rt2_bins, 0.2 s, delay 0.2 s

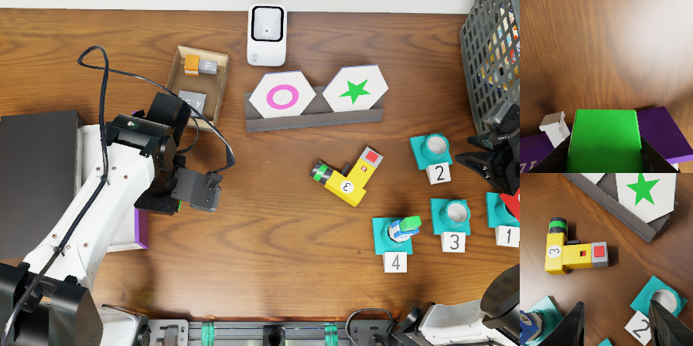R 306 -333 219, 45 59 -67, 79 -62 -1, 37. L 246 188 132, -3 4 -100, -99 16 3, 33. Camera 26 34 900, 33 -2 -94, 0 -100 2

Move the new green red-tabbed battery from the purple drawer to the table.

0 128 128 128 128 128 128 158 121 113 111 128 128 121 255
